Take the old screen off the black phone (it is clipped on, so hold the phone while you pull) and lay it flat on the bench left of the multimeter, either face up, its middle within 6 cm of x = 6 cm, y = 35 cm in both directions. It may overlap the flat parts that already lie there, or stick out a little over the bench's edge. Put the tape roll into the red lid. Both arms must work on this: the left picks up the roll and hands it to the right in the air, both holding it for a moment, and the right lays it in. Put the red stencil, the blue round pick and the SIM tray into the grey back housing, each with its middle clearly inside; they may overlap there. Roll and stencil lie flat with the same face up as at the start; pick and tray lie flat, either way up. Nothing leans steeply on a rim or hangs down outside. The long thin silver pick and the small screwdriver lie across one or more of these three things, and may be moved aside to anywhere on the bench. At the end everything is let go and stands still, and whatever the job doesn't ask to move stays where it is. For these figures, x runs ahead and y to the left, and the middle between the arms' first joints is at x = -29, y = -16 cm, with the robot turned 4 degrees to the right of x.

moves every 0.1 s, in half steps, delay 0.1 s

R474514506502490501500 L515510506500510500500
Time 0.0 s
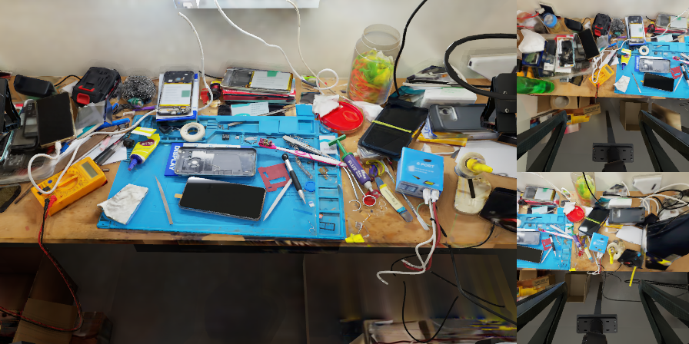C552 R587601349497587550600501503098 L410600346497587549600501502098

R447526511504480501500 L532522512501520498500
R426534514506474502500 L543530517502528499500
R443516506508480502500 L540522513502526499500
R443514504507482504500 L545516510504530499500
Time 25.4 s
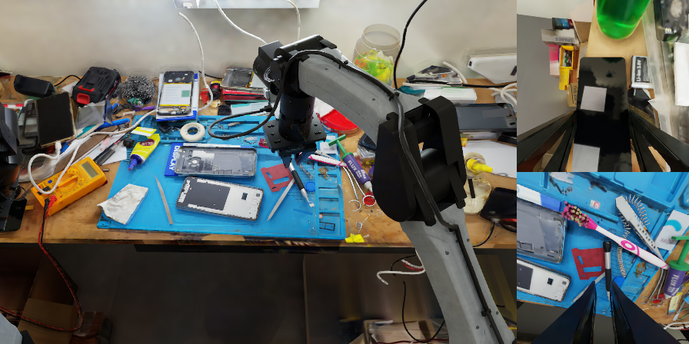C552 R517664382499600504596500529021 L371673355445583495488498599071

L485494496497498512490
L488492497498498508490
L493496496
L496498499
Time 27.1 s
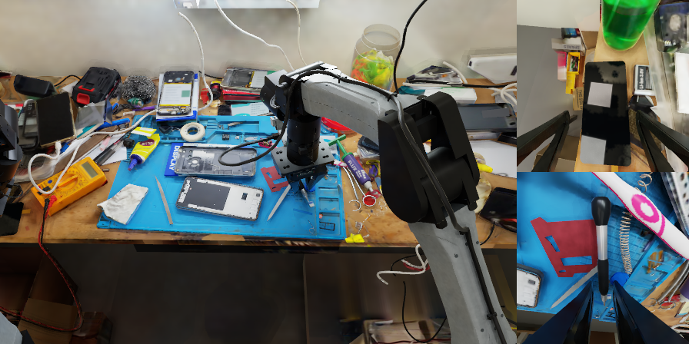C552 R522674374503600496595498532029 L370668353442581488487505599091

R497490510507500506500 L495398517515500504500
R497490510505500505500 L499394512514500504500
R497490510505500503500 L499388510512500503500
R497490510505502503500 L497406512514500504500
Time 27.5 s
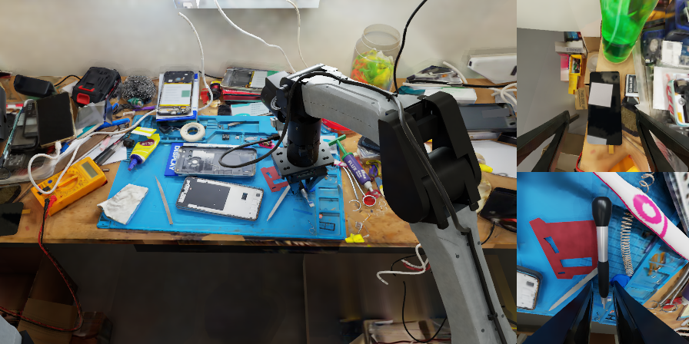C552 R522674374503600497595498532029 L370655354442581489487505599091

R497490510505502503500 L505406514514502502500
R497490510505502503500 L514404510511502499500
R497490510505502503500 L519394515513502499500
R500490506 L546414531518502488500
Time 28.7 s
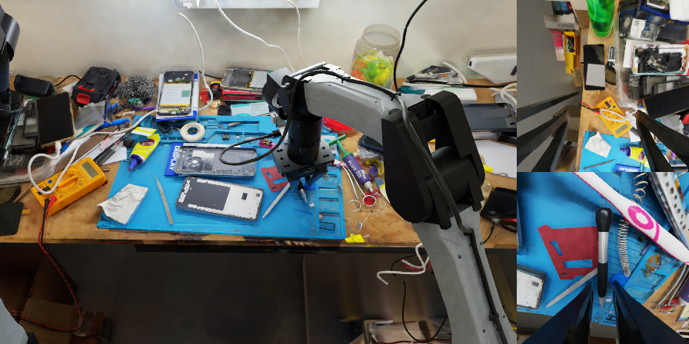C552 R521673376501600499595499531029 L392636365465593495489501599091

L597506540506500460500
L581506531507500467500
L581508531507500467500
L586508535505500464500
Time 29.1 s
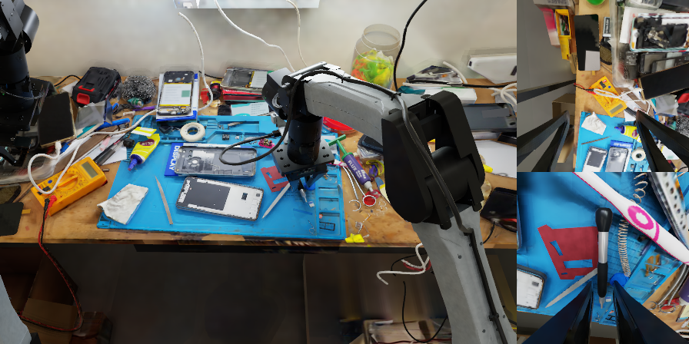C552 R521673376501600499595499531029 L402637370477597497490500599091

L597510542504502460500
L579510531503500466500
L577512530506498469496
L582512536510496471500
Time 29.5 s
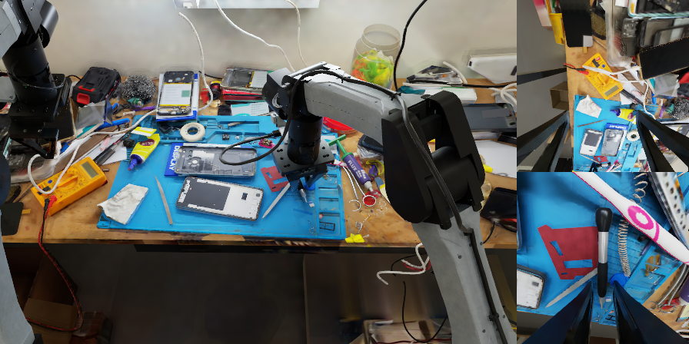C552 R521673376501600499595499531029 L413639375491600499490501600090

L592514545511498472500
L577514539510498478500
L574518540510496478493
L573520546512494478493
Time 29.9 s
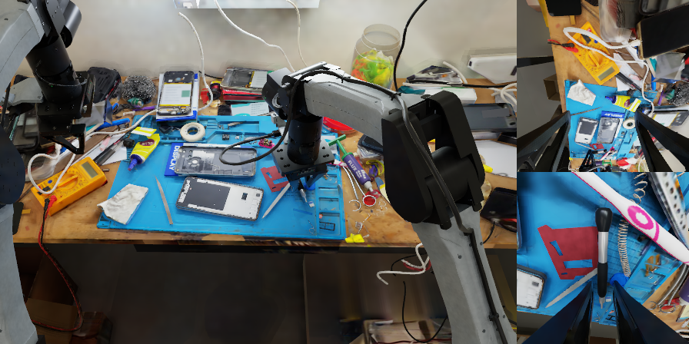C552 R521673376501600499595499531029 L423641380499600502490497599086

L581524552514494479500
L570518539509496480500
L570518539509494480493
L571520545511494480493
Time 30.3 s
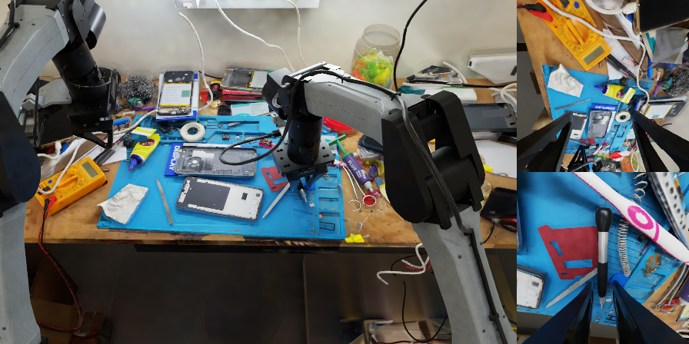C552 R521673376501600499595499531029 L432646387504600509487492599080

L581526552512494478500
L569522537507496481500
L568522539507496481493
L569520545509496480493
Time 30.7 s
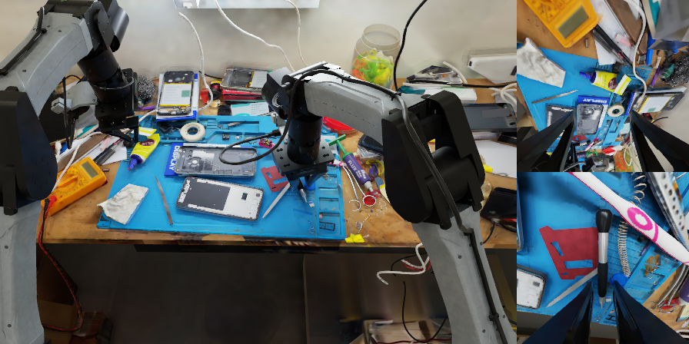C552 R521673376501600499595499531029 L441651395510598515484487598071

L574524548512496478500
L568522534507498479500
L557522525505498483500
L548520523504498486500
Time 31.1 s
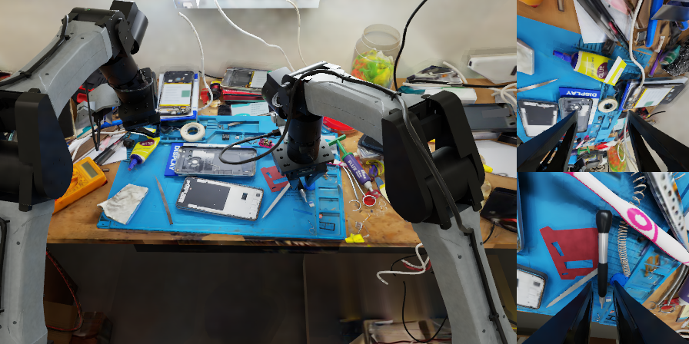C552 R521673376501600499595499531029 L449656402514597520481483597068

L542518521503500488500
L539516516503500488500
L537512516503502488500
L534508513503502488500
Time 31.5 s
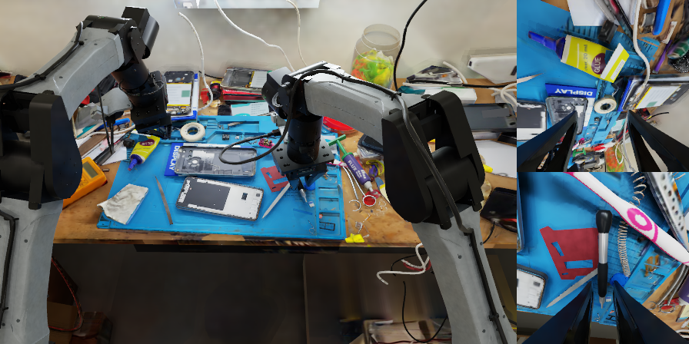C552 R521673376501600499595499531029 L452659405516596522479481596068

L532510511501502490500
L532508511501502490500
L532508511503502490500
L530504510503502490500
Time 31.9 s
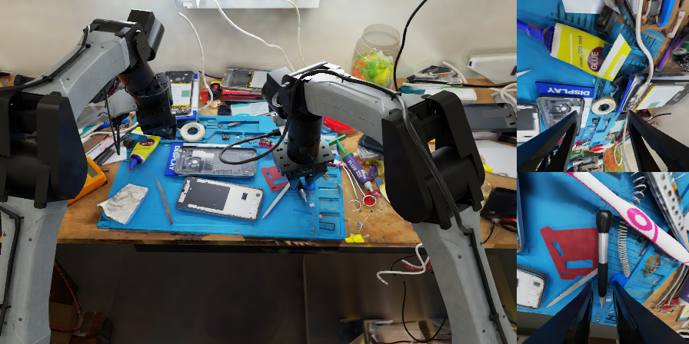C552 R521673376501600499595499531029 L454662406516596523478481596068

L526502505503504490500
L522502502501504490500
L520500501500504492500
L519502497498504491500
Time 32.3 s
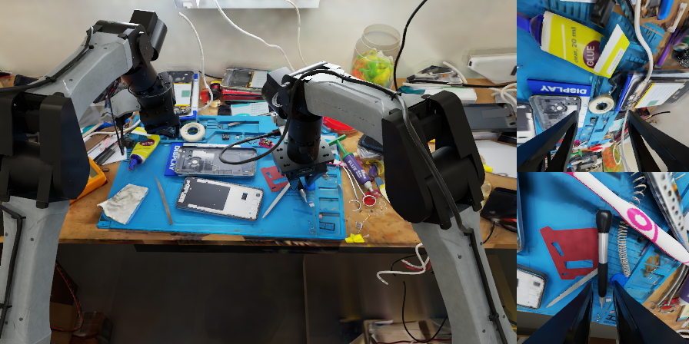C552 R521673376501600499595499531029 L455662407517596524478480595068

L519502499498504491500
L517502498500504494500
L513500499
L508498500
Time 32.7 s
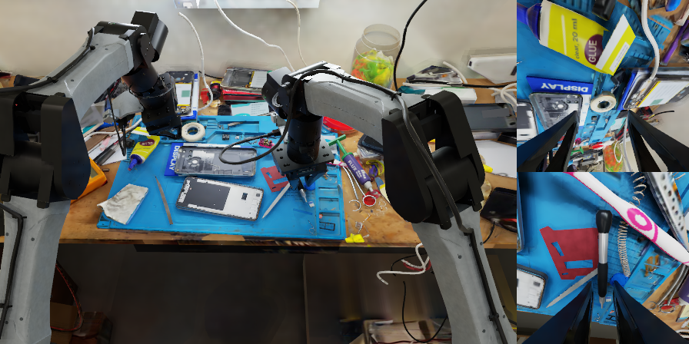C552 R521673376501600499595499531029 L457662407520595523479481596068

hold
hold
hold
hold
R500502500500500500471 L507510512500508500500
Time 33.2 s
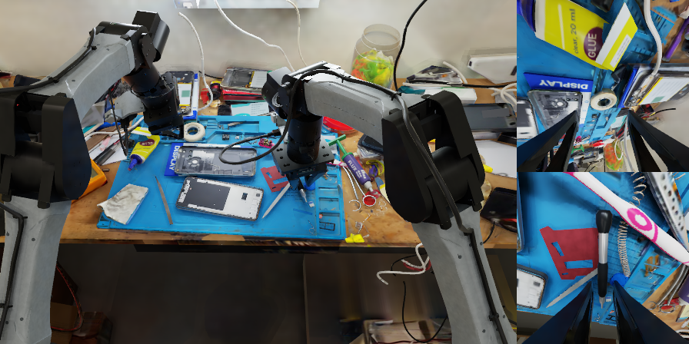C552 R521673376501600499595499531029 L458662407521595523479481596068

R500500500500500500471 L516518525500518500500
R501500498498498499490 L515518521498518499500
R501500498500500500490 L512526509498514499500
R499502502500500500490 L508524502500508500500
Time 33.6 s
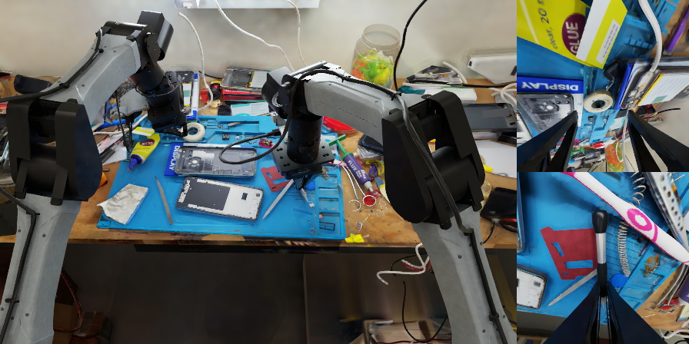C552 R521673376501600500595499531011 L460665411522595522484481597068

L504522499502506501500
L501528496
L501526490496504501500
L498510491
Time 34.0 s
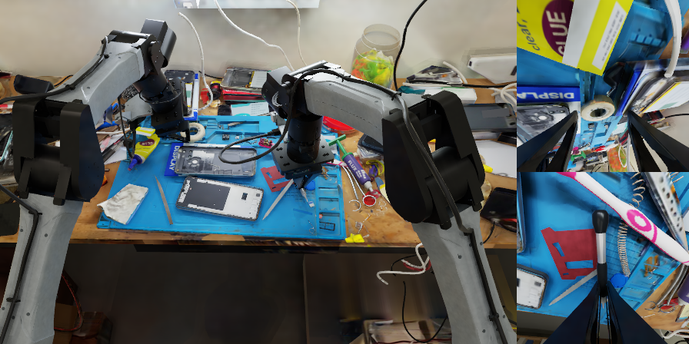C552 R521673376501600500595499531011 L461669412524594523486480597068

L496516491
L496520491
L495524488
L491530485495502505500
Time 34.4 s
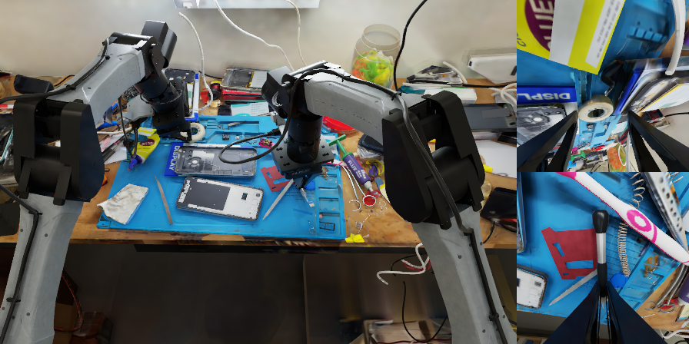C552 R521673376501600500595499531011 L461670412525594524486479597068

L492528483492500506500
L491526481492500506500
L491526481490500506500
L491526481490500506500
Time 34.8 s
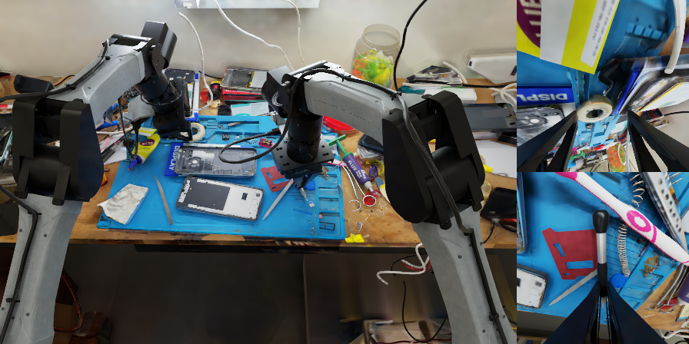C552 R521673376501600500595499531011 L462670413525593525486478596068

L491526481490500506500
L492526483492500506500
L492526481492500506500
L491526481490500506500
L491526481490500506500
L491526481490500506500
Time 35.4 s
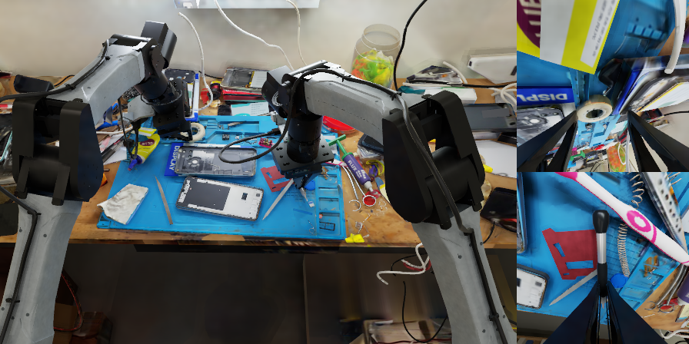C552 R521673376501600500595499531011 L462670413525593525486478596068

L491526481490500506500
L492526481490500506500
L492526483492500506500
L492524483492500506500
L491526481490500506500
R501484498 L491498479490500506500
R501464498 L491470479490500506500
R499440496 L487454470495500505500
R497424495 L487448470
R496438491505518503490 L487458470
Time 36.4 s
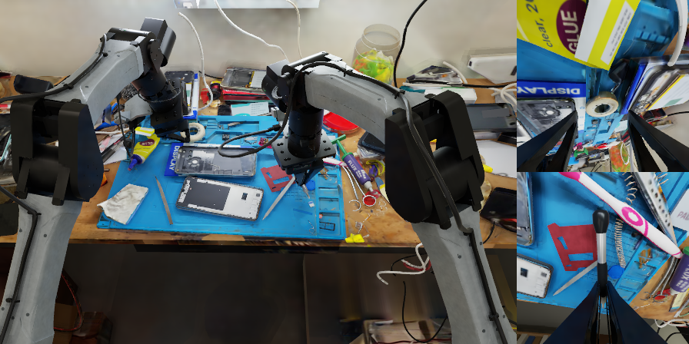C552 R522667375503600496595498531011 L460669407524595518486485598068

R494452492507534504490 L491446487508500502500
R493462486507548504490 L493446502510500501500
R495462480507554504490 L493458502508500502500
R499464473505558503490 L494462500508500502500
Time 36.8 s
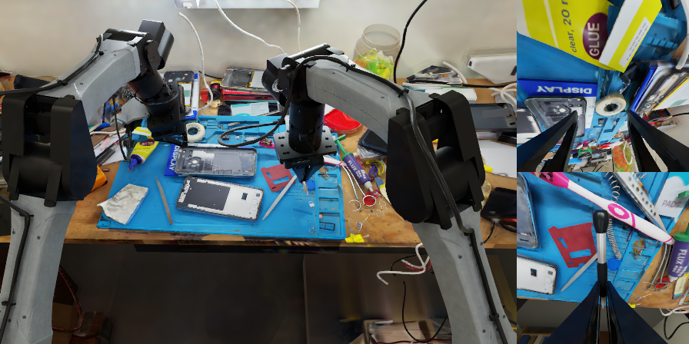C552 R522665374503600497599498516011 L460667406524595518486485598068

R498470468505558503490 L493462502508500502500
R494474467505558503490 L494464500506500502500
R493476463504558501490 L494476500
R493476463506558502490 L494490500
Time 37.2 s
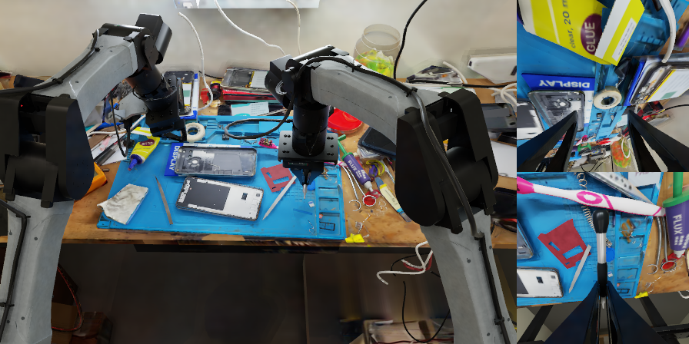C552 R523664371503600496599497488011 L460663406524595521486482597068

R493478465506560502490 L496498501
R495478465506560502490 L496500501
R496478466506560502490
R496478466506560502490
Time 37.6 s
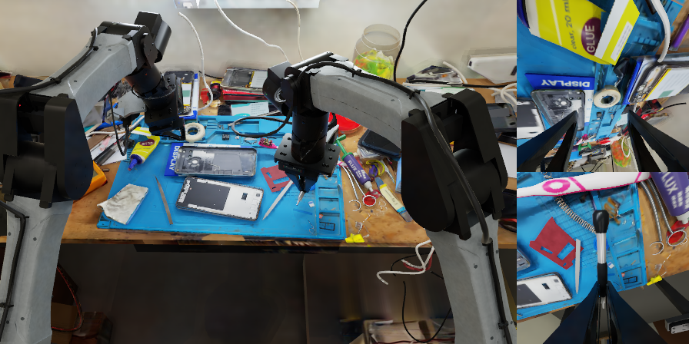C552 R523664367503600496592496460011 L460662406524595521487481597068

R496478466506560502490
R496480468506560502490
R495484470506558502490
R495496470505550503490
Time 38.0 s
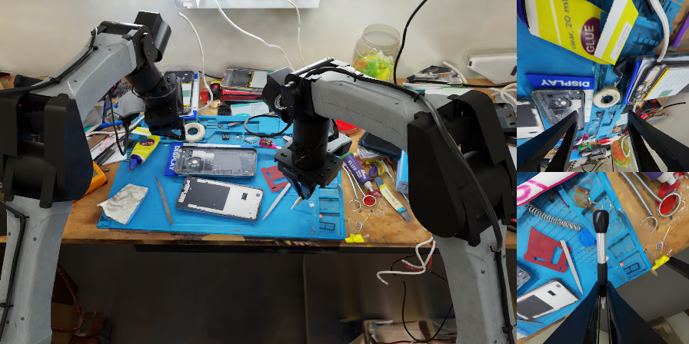C552 R523664363503600496574496433011 L460662406524595522487481597068

R497506470505540503490
R499512473504526501490
R498512477502514501490
R496508482504506501490
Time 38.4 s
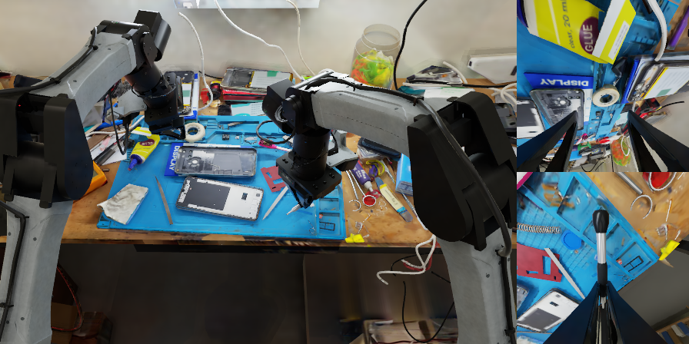C552 R523668361502600497563497422011 L460662407524595522487481597068

R498504485
R500506484
R500506485
R500506485
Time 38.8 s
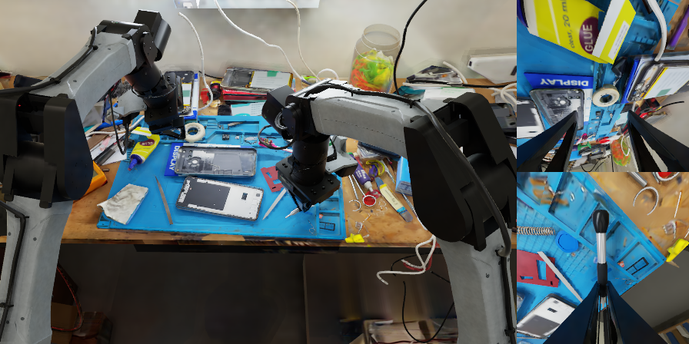C552 R523671361501600498561498421011 L460662407524595522487481597068

R500508485
R500506484
R501502482
R500500484
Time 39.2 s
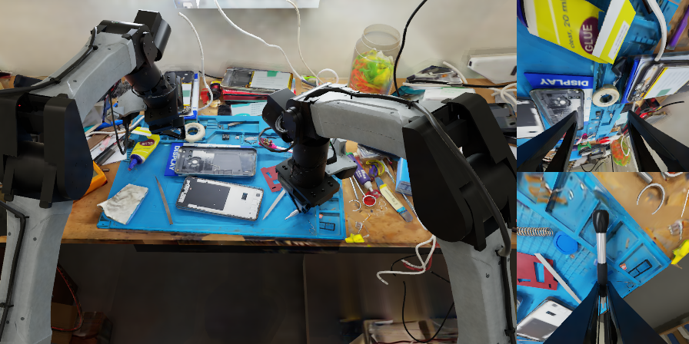C552 R522672361501600499561498421011 L460662407524595522487481597068

R500500484
R500498485
R500498484
R499494487
R499490496
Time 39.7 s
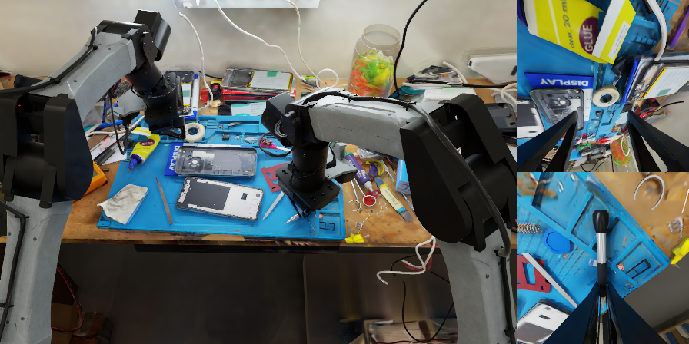C552 R523674359502600497561496421011 L460662407524595522487481597068

R499486502
R499488504
R501494502
hold
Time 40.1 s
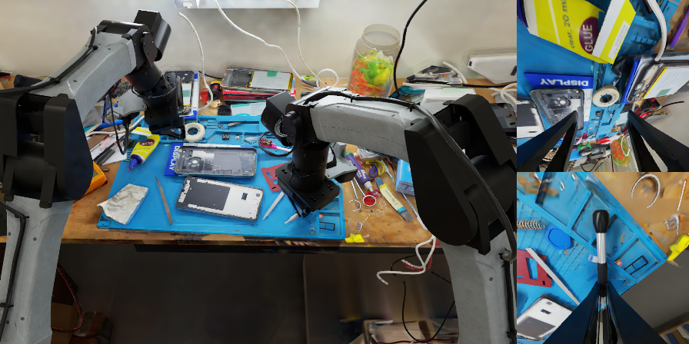C552 R522672359501600499561498421011 L460662407524595522487481597068

hold
hold
R502502501501500498514 L503514513496492499500
R502502501498500499512 L504526526492482500500
R500502500498500499509 L502542525492484500500
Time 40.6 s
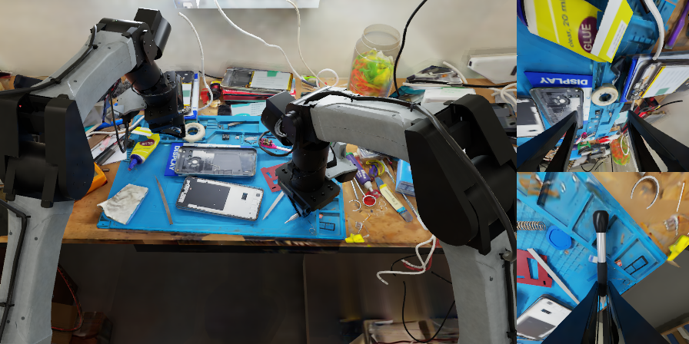C552 R522672359501600499561498421022 L460661409524595522485481597068

L499556512494488500500
R500482500 L496554501496492501500
R500462500 L497548497496494501500
R492434506 L494544492493494502500
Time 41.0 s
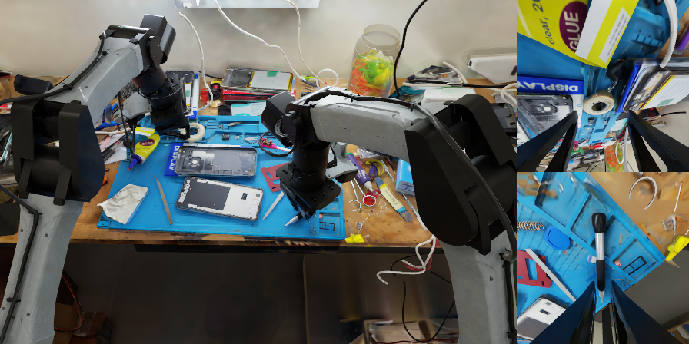C552 R523671358502600497561496421022 L461667410523595521481483597068

R481408518507500504500 L495540495495496503500
R478416521511498507500 L495538495
R477442519515484504500 L496536493495496503500
R482468512519470499500 L496530493
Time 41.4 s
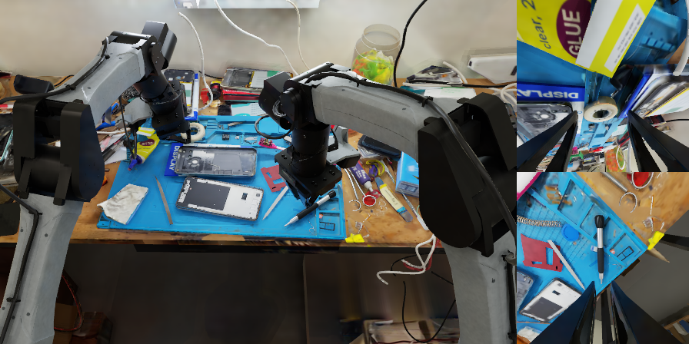C552 R522661359502600498562497421022 L461670410523595521481483597068

R485480509520458495500 L494526492
R489482510522450493500 L494522492495496503500
R494486507521448489500 L494522492495496503500
R495492505520446487500 L494522492495496503500
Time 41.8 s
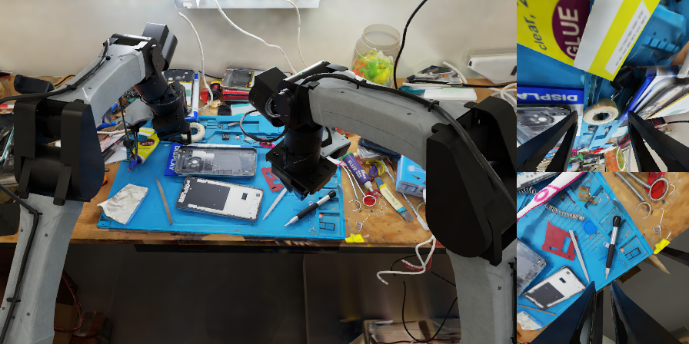C552 R519658361503599511577505436022 L461671411523595521481483597068

R493496504520446487500 L494520492495496503500
R492496506522444487500 L494518492
R492494506522444485500 L494518492
R493494504521444485500 L494518492
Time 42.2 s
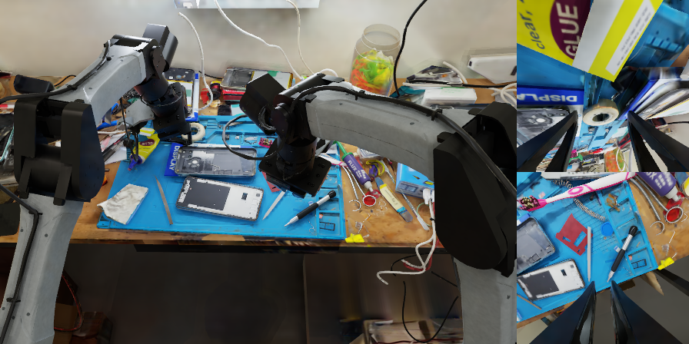C552 R516657361503598521589507456022 L461671411523595521481483597068

R493494504521446485500 L494518492
R495496505521446485500 L494518492
R495496505521446485500 L494518492
R493494504521444483500 L494516492
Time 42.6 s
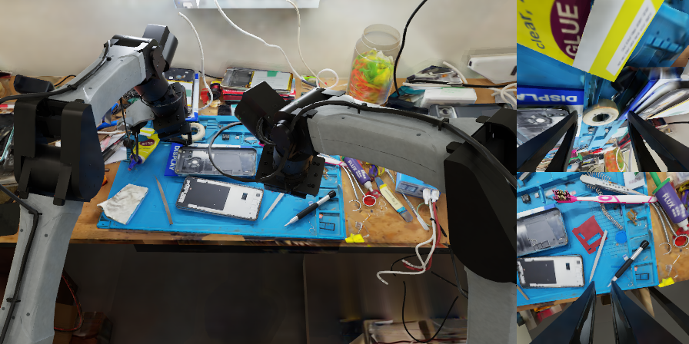C552 R514657363499594535598507484022 L461671411523595522480483597068

R493494502521444483500 L494516492
R491496502521444483500 L494518492
R491496502521444489509 L494516492
R489498501520444495509 L494516492
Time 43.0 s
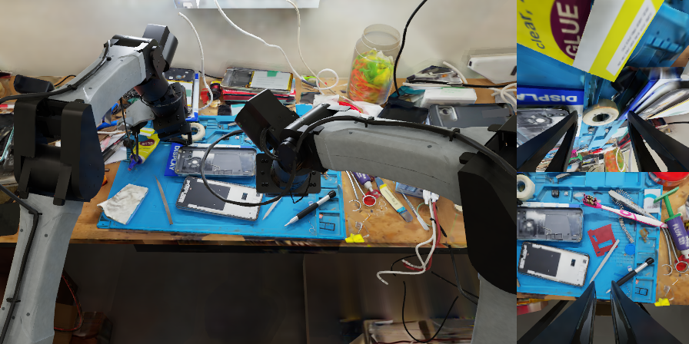C552 R511656364492589546599504510026 L461671411523595522480483597068

R490498497518444501515 L494518492
R486498496516444502510 L494516492
R485500494514442504514 L496516491
R488502497514442504510 L496516493
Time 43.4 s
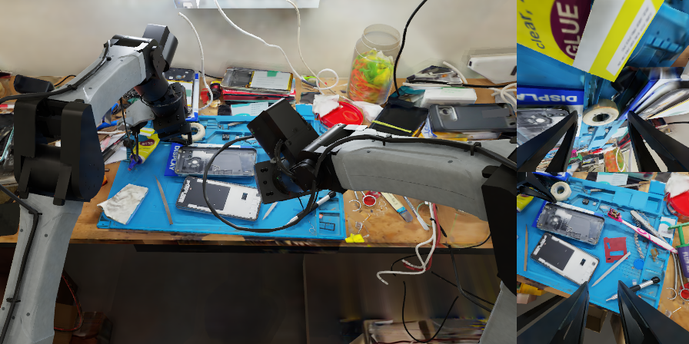C552 R508655364476582553593504536045 L461671411523595522480483597068

R489504495513442505514 L494516492
R486504492515442506510 L494516492
R482502491514440508514 L494516492
R480502491514440508510 L494516492
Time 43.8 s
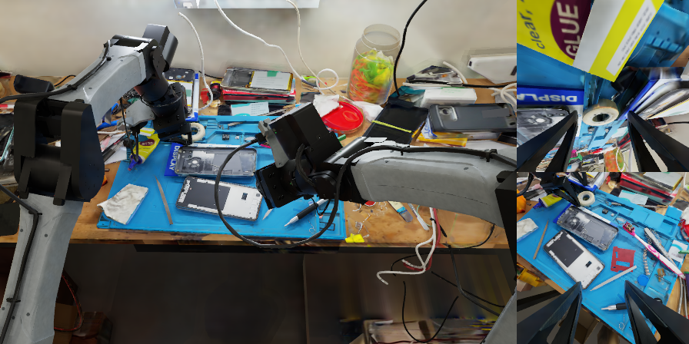C552 R507655365460575553581503558063 L461671411523595522480483597068

R480500491516440508514 L494518492
R478500490516440508510 L494518492
R474500489513440512507 L494516492
R472500489511444513500 L494516492
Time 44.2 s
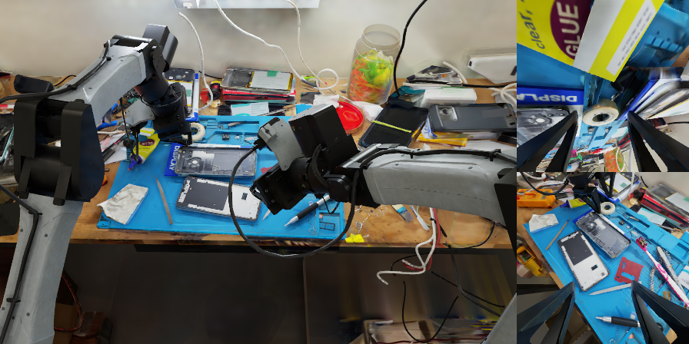C552 R504654366443567547564500577078 L461671411523595522480483597068

R474508487506452510500 L494516492
R475520485502456509500 L494516492
R476524490502460509500 L494518492
R474518495501462511500 L494516492
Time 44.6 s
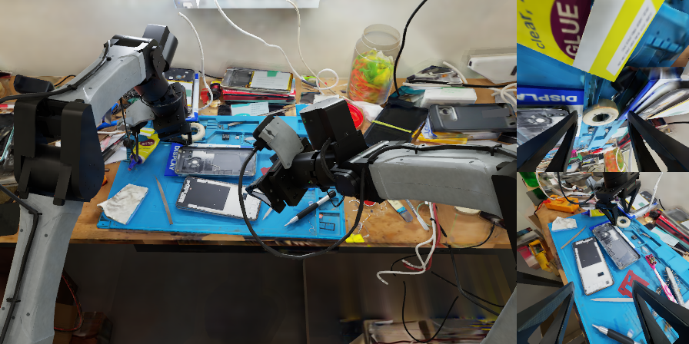C552 R502652366433562540550499586079 L461671411523595522480483597068

R476514496501466511500 L494516492
R480508499502474509500 L494518492
R483498502502482509500 L494516492
R488496507500488506500 L494518492
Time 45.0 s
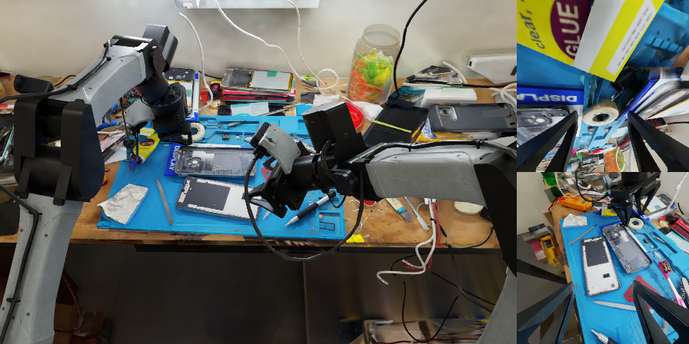C552 R500655364426560531539500592079 L461671411523595522480483597068

R489498510501492504500 L494518492
R491498510501492504500 L494516492
R491500510501494504500 L496518491
R494500507499494504500 L496516491
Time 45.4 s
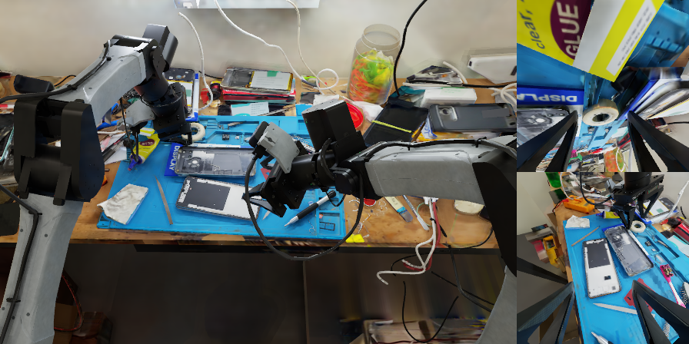C552 R499654365425559529537500593079 L461671411523595522480483597068

R495500503 L494516492
R497498503 L494516492
L494516492
L494516492
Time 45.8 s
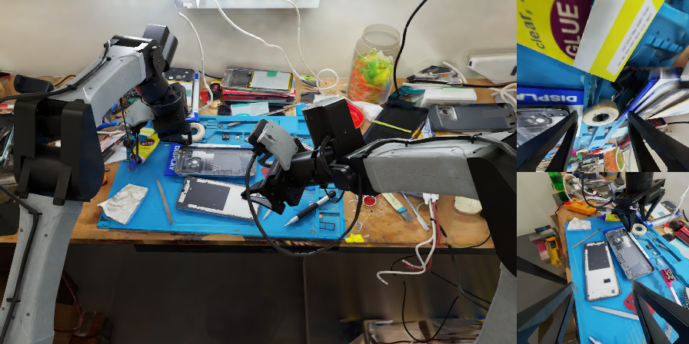C552 R498654365423558528535501594079 L461671411523595522480483596068

L494516492
L494516492
L494496492
L494474492
L494454490
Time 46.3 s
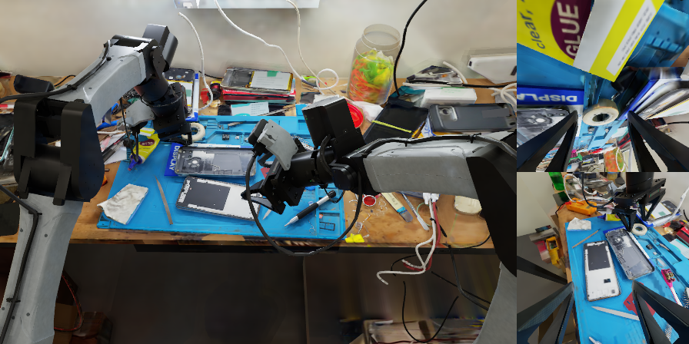C552 R498654365423558528535501594079 L461671410523595521480484597068

L497442495
L499452496504500499504
L499456498509500498500
L497456495509500498500
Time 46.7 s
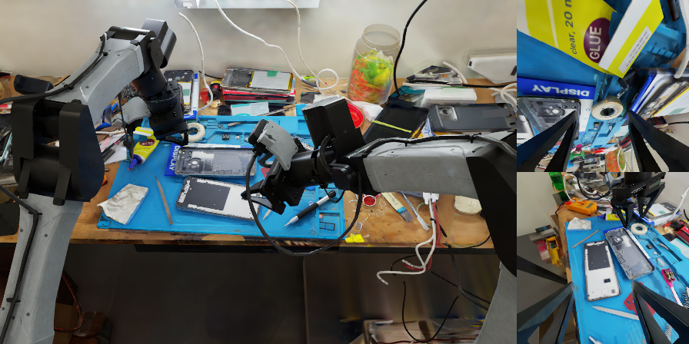C552 R498654365423558527535501594079 L459668407521596516480488597070

L498450491509500496500
L501444498511500497500
L501446502511502497500
L502450507511502497500
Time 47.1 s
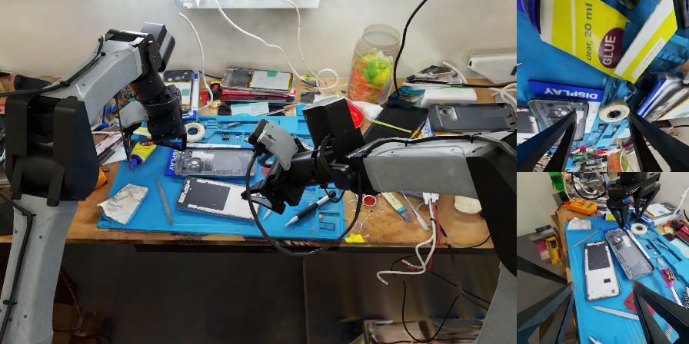C552 R498654365423558527535501594079 L459668404520597515479489597071

L502456507511502497500
L504456507511502497500
L504454507511502497500
L504456507509502496500
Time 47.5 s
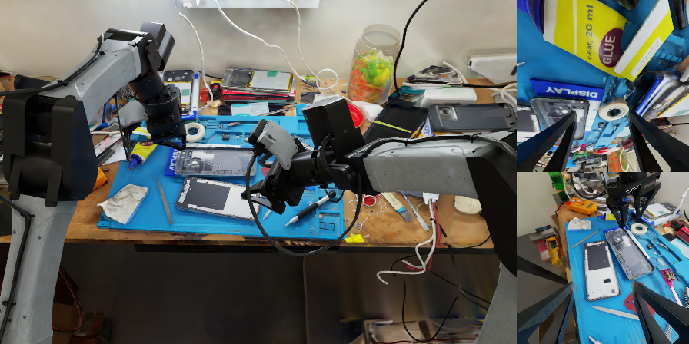C552 R498654365423558527535501594079 L459667404521597516479488597071

L503472505507502498500
L503490505
hold
hold
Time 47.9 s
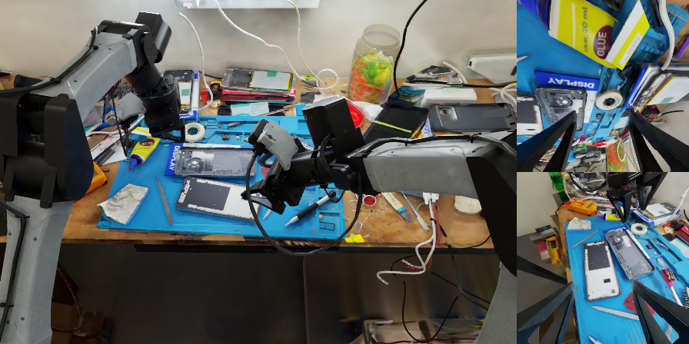C552 R498654365423558527535501594079 L459662405521596519480485597071

hold
hold
hold
hold
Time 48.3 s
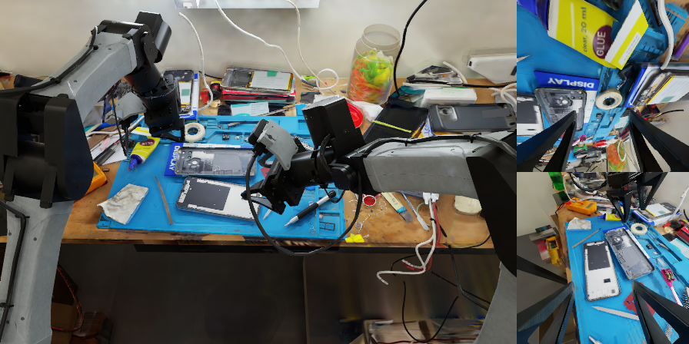C552 R498654365423558527535501594079 L459662405521596520480485597071

hold
L500504500
L501506498
L501504498
L507510520502508501495
L515516539506516502495
